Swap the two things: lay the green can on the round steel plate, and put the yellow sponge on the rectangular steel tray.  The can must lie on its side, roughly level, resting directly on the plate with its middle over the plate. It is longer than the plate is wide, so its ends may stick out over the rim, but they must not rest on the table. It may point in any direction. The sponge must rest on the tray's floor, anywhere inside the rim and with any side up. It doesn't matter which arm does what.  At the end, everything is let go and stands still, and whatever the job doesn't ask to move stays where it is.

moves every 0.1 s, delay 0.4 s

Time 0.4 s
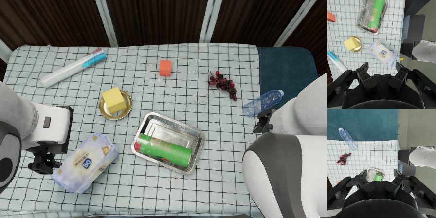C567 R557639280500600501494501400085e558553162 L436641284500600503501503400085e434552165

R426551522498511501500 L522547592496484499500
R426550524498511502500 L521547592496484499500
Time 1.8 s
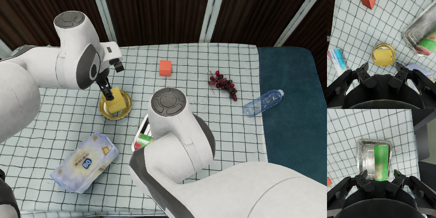C567 R502682294500600499469499405085e549548213 L449680345502600500541499409085e437559242

R500503503 L500504503
R500503502 L500504502
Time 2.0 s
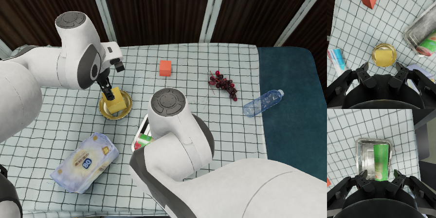C567 R502683294499600499469499405085e549548214 L449681346502600500542499409085e437560243

R500502501 L499503502
L499502501
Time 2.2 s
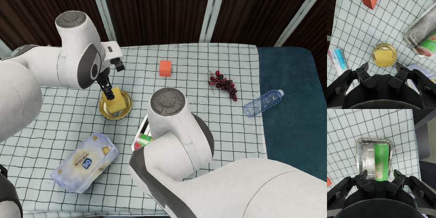C567 R502683294499600499468499405085e549548214 L449681346502600500542500409085e437560243

hold
hold
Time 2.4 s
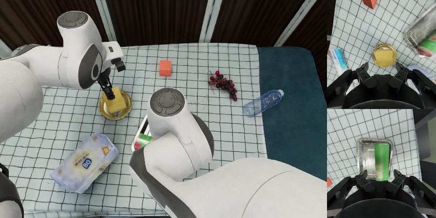C567 R502683295500600500468500405085e549548215 L450681346501600500542500409085e437560243

hold
hold
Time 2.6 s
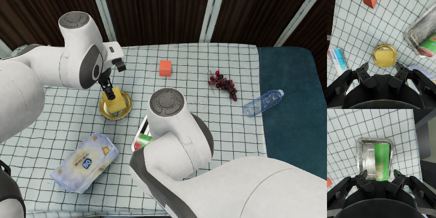C567 R502683295500600500468500405085e549548215 L450681347500600500542500409085e437560244

hold
R498509499 L502508497
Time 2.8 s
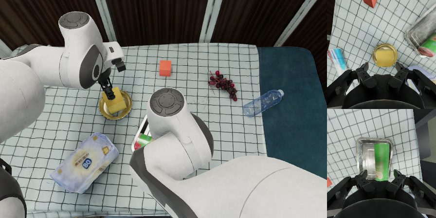C567 R502683295500600500467500405085e549548215 L449682347500600500542500409085e437560244

R495517499 L503516495
R495528498 L503527494
R495536496 L503535491
R496540495 L501540491
R497541495 L500540492
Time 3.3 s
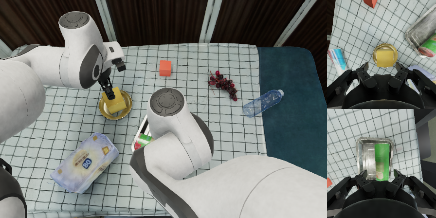C567 R502684295500600500468500405085e549549216 L450682347500600500542500409085e437561244

R498537496 L499535494
R497533496 L499531496
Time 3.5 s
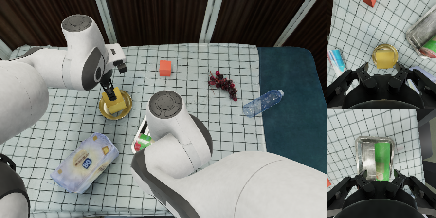C567 R501687295500600501468501405085e549550219 L450685347500600501542501409085e438562246

R497526497 L499525497
R497521498 L499520497
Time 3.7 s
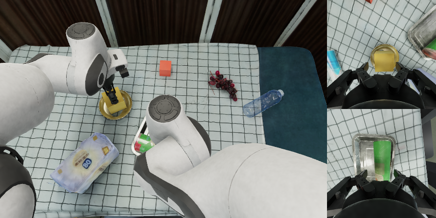C567 R501691295500600501468501405085e549551223 L451690346500600500542500409085e438563248

R496515499 L499514497
R496510500 L499510498
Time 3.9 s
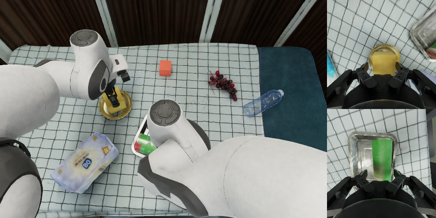C567 R501698295500600500468500405085e548553229 L451697346500600500542500409085e438565251

R497506499500499500460 L499506497500499500460
R498503498500499500460 L499503495500499500460
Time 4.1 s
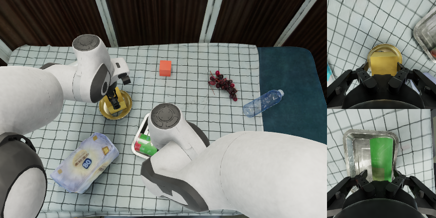C567 R501701295500600500468500405085e548555232 L451700346500600500542500409085e438567252

R499502498500499500460 L499502495500499500460
R499502499501500500460 L499501496500499500460
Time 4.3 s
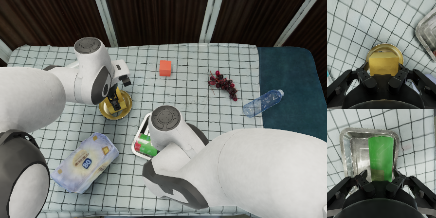C567 R501704294500600500468500405085e548556234 L451703345500600500542500409085e438568253

R499502499501500500460 L499502496500499500460
R499502498500500500460 L499502495500500500460
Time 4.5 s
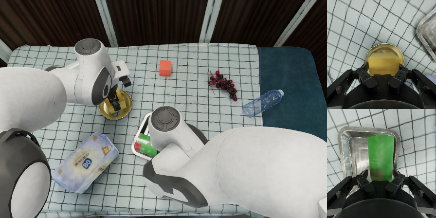C567 R501706294500600499468499405077e547556235 L451704345500600500542500409078e438569254

R499496498500500500460 L499496495500500500460
R499490498 L499490495500500500460
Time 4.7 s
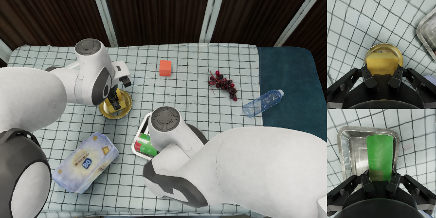C567 R501706294500600499468499405065e547556235 L451704345500600500542500409061e438569254

R499476498 L499475495
R499461498 L499461495
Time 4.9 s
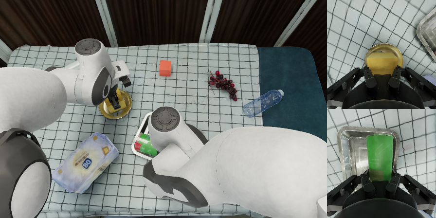C567 R501706294500600500468500405064e547556235 L451704345500600500542500409057e438569254

R500442497 L499443494
R502427496 L499430491
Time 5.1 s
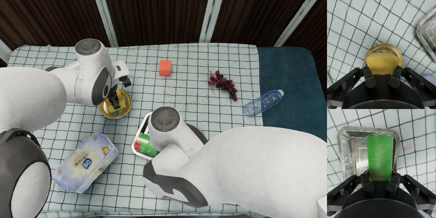C567 R501706294500600500468500405064e547556235 L451704345500600500543500409057e438569254

R504422495 L499426489
R505423494 L500427488
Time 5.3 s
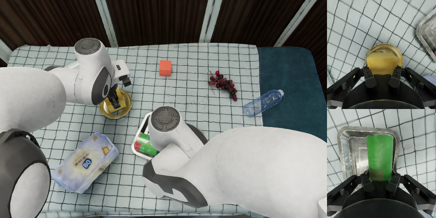C567 R501705294499600500468500405064e547556235 L451703346500600501543501409057e438568254

R505435492 L501440488
R505448490 L502453488497500499490
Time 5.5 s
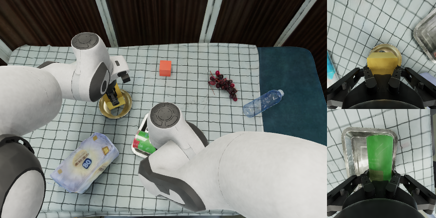C567 R500699295498600500467499406064e548554230 L450696347500600502543502410057e438565250

R504466490 L503472488497500498490
R503480490 L504486489497500498490
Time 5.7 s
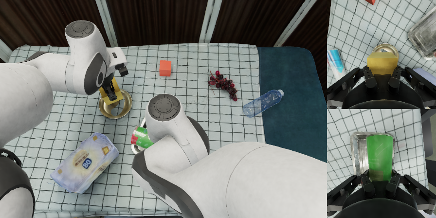C567 R499691296499600500466500406064e548551224 L450688347499600502543502410057e438562247

R501489490498498500490 L504495489496500498490
R501493490497498500490 L504498489496500498490
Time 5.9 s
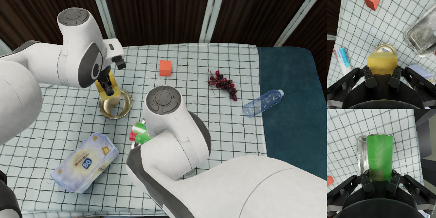C567 R500680296499600501467501406064e549548214 L449676347498600503543503410057e438558241

R500494490497498500490 L504498490497500498490
R501493492 L504498491497500498490
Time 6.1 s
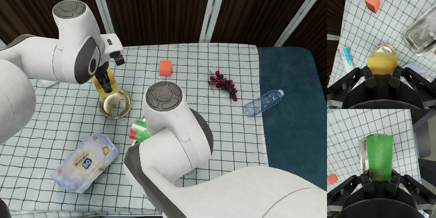C567 R500675296500600502467502406064e549547210 L449671347498600503543504410057e438557239

R501493496 L504497492498500498490
R501495498 L503497494
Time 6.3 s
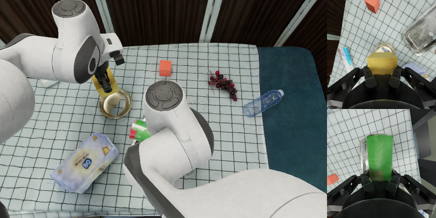C567 R501675296500600502467502406064e550547209 L449671347498600503543503410057e438557238

R501498499 L501496496
L499497497
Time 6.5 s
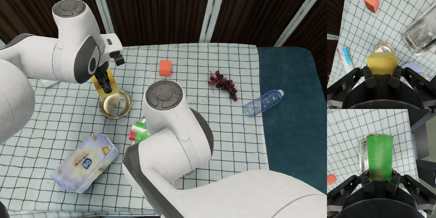C567 R500674294500600500468500405064e549547208 L450671346498600502543502410057e438557238

R501502500 L498499498
R501503500 L498500498
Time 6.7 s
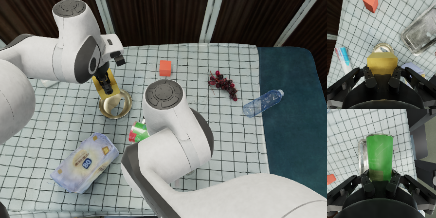C567 R500673294500600499468499405064e550547207 L450671345499600500543501410057e438557238

R501502500 L498502498
R500502500 L498502498
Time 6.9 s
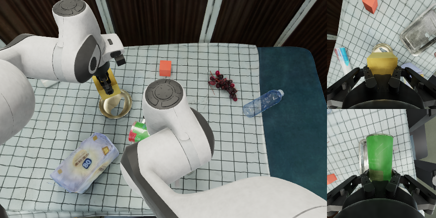C567 R501672294500600500468500405064e550547206 L451671345500600500543500410057e438556238

L498501499
hold
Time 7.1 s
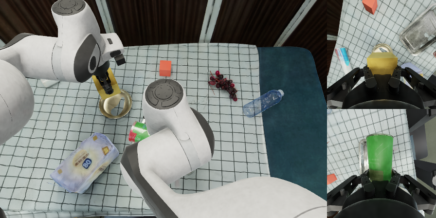C567 R501672294500600500468500405064e550547206 L451670345500600500543500410057e438556237

hold
hold
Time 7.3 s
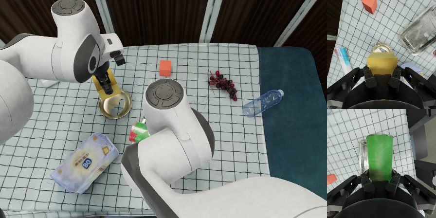C567 R501672294500600500468500405064e550547206 L451670344500600500543500410057e438556237

hold
hold
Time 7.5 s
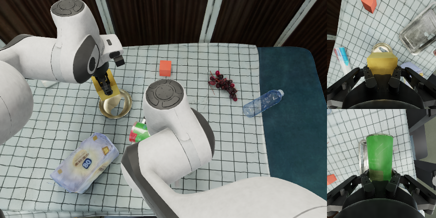C567 R501673294500600499468500405064e550547206 L450671344500600500543500410057e438556237

hold
hold
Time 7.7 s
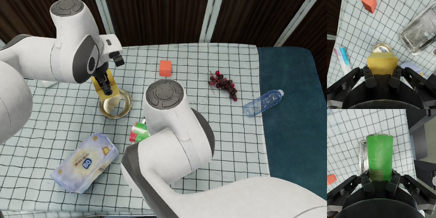C567 R501673293500600499468499405064e550547206 L450670344500600500543500410057e438556237

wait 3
R491501509 L492501497
R484501517 L483501492
R468500534 L463501480
R454500548 L446499471
R442501561 L430498461
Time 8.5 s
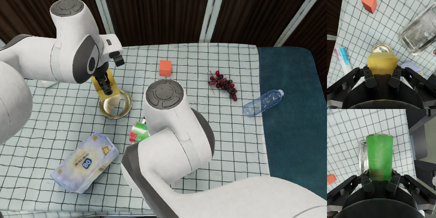C567 R501673293500600499468499405064e550547206 L450670344500600500543500410057e438556237

R434503568 L420496454
R431505572498502499490 L422496453
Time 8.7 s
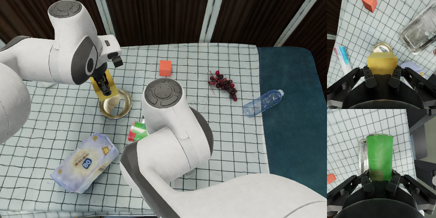C567 R499673295500600499469499405064e549547208 L448671343500600500543500410057e437555236

R431506575497503499490 L427496453
R432507576497503498490 L445496462
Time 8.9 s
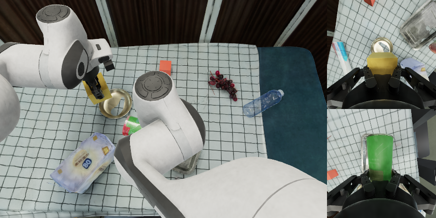C567 R493672301499600501470501405064e548548214 L440672339500600500543500410057e435554234

R434507577498503498490 L460497471
R442514570498503497490 L480498484
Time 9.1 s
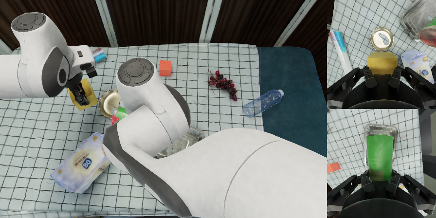C567 R484671309499600502470502404064e547552224 L428671333500600500543500410057e433552229

R449521563499503497490 L493498493
R462536550499503497490 L500499498
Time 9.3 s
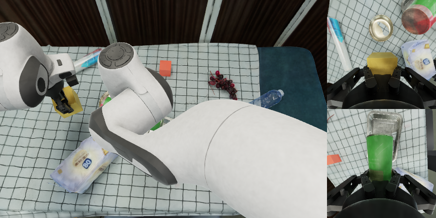C567 R474671318498600501471501404064e544557234 L416671326500600500543500410057e431550224

R472548540499503497490 L502499500
R484555528500503497490 L502499501
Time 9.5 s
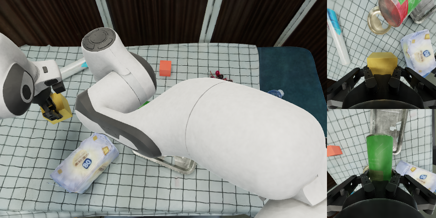C567 R464672327498600501471500404064e540564244 L410671321500600500544500410057e430549221

R493557520500503497490 L502499501
R497546514501503497490 L502499501
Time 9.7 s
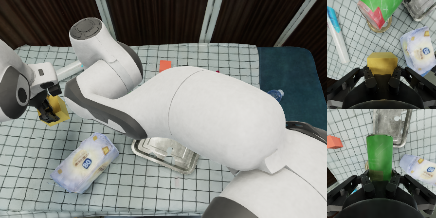C567 R456675334497600500471499404064e535572251 L409671320500600500543500410057e430549219

R497534513502502498490
R497520512503502498490
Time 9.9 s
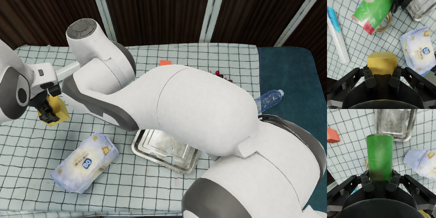C567 R452680338497600500471499404064e532578255 L409671320500600500543500410057e430549219

R497511511503502498490
R498504511504502498490
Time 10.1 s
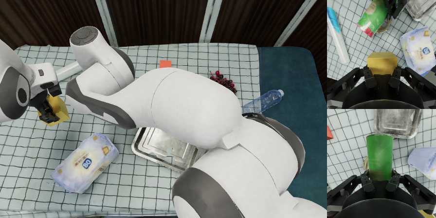C567 R451689339498600498470497405064e529584259 L409671320500600500543500410057e430549219

R499500510504502498490
R499499510504502498490
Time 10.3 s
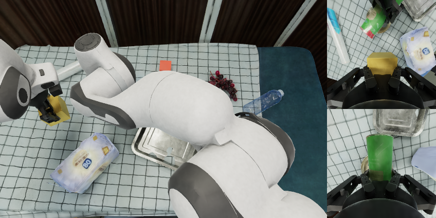C567 R451697340499600496470496405064e528589261 L409670320500600500543500410057e430549219

R500499509503502498490
R500499509503502498490
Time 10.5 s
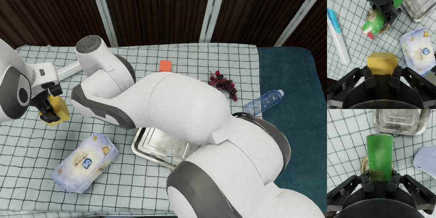C567 R451699340499600496470496405064e527590261 L409670320500600500543500410057e430549219

R500499508503502498490
R500500507503502499490
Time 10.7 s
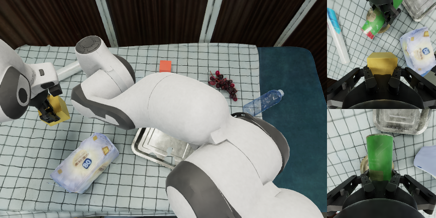C567 R451699340499600497470497405064e527590261 L409670320500600500543500410057e430549219

R499500504
R499501502
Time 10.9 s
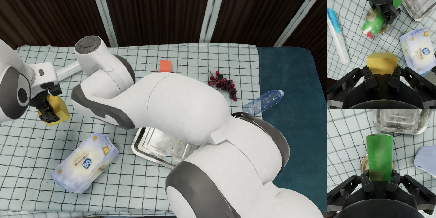C567 R450699341499600497470497405064e527590261 L409670320500600500543500410057e430549219

hold
hold
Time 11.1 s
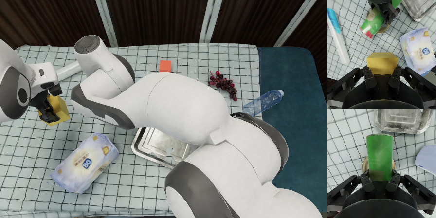C567 R451699341499600498469498405064e527591261 L409670320500600500543500410057e430549219

hold
hold
